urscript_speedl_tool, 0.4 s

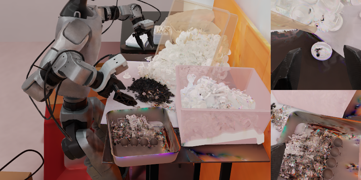R -21 526 935, 74 58 33, 36 6 -93, 82. L 53 637 1568, 37 80 -46, -83 7 -55, 44. Camera 698, 0 48 88, 100 0 0

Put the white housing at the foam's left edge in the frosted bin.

speedl(in_tool([0.000, 0.000, 0.000, 0.00, 0.00, 0.00]), a=5) # right
rq_move(0) # right
speedl(in_tool([-0.002, -0.001, 0.001, 0.01, 0.00, 0.01]), a=5) # left
rq_move(117) # left
